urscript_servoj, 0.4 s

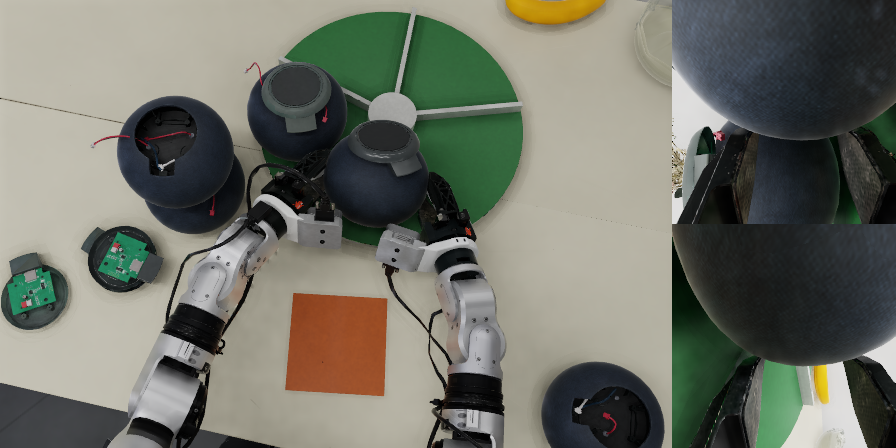R joints -48 -10 0 41 -67 -16 18, 465 -79 85, 88 38 -30, 34 -5 94, 42. L joints -51 13 -7 42 64 -13 -17, 469 64 87, 87 -40 -30, -34 -4 -94, 42. Camera 140 -23 842, 32 7 -95, 21 -98 0
servoj([-0.8460, -0.1815, -0.0030, 0.7091, -1.1640, -0.2737, 0.3167]) # right
rq_move(124) # right
servoj([-0.8887, 0.2330, -0.1209, 0.7261, 1.1199, -0.2231, -0.2880]) # left
rq_move(125) # left

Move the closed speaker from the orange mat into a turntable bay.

servoj([-0.8789, -0.2356, -0.0052, 0.7950, -1.1498, -0.3811, 0.2947]) # right
servoj([-0.9019, 0.2764, -0.1183, 0.7819, 1.0972, -0.3208, -0.2751]) # left
rq_move(127) # left
